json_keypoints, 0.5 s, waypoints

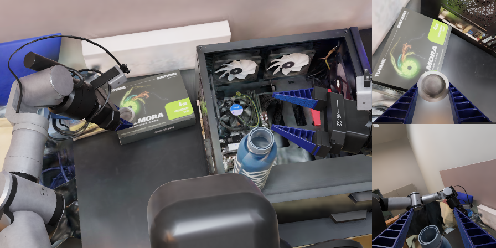R 303 -192 496, 35 92 16, 91 -29 -31, 75. L 519 87 112, 8 -58 -81, -89 -41 21, 52. Camera -70 30 1332, 41 -7 -91, -16 -99 0
{"right": {"points": [261.6, -302.7, 476.7, 259.8, -178.1, 510.5, 346.2, -205.3, 481.1]}, "left": {"points": [509.7, 157.4, 209.0, 487.2, 72.6, 119.7, 551.0, 101.8, 104.7]}}

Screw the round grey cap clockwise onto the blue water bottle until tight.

{"right": {"points": [261.6, -302.6, 476.6, 260.2, -178.1, 510.4, 345.9, -205.1, 481.2]}, "left": {"points": [447.9, 105.8, 331.2, 439.6, 1.4, 270.7, 458.3, 15.9, 250.8]}}
